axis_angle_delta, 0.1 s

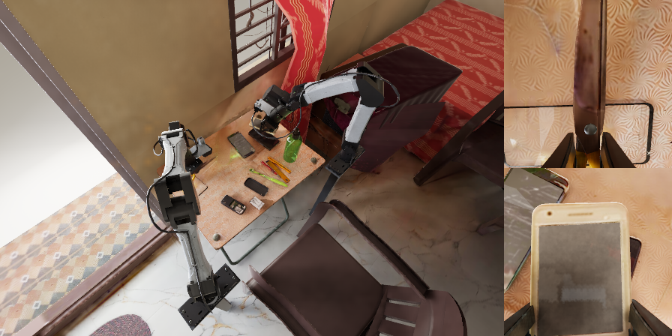R 347 -218 100, 48 18 -86, 35 -94 -1, 54. L 392 148 77, 2 -17 -98, -100 -6 -1, 17. Camera -152 353 946, 38 -37 -85, -70 -71 0

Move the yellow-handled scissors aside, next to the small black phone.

right position: 0.1 0.5 -0.3; rotation: -0.29 0.96 -0.03 0.4; gripper: 1.4
left position: 0.0 0.2 -0.2; rotation: 0.30 0.13 0.94 1.4; gripper: 0.0
